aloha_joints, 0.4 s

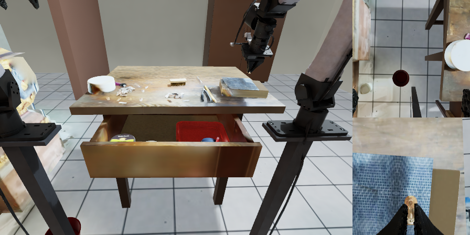R joints 13 83 55 -42 7 17, 311 -347 90, 35 -5 -93, -10 -100 2, 9. L joints 12 77 98 -85 6 11, 270 442 299, 44 -1 -90, -1 -100 1, 94. Camera -411 -3 286, 86 -6 -50, -5 -100 2
[0.214, 1.338, 1.705, -1.486, 0.109, 0.189, 1.00, 0.235, 1.455, 0.969, -0.738, 0.126, 0.301, 0.10]

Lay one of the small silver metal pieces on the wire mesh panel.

[0.214, 1.338, 1.705, -1.486, 0.109, 0.189, 1.00, 0.206, 1.440, 0.890, -0.617, 0.077, 0.226, 0.04]
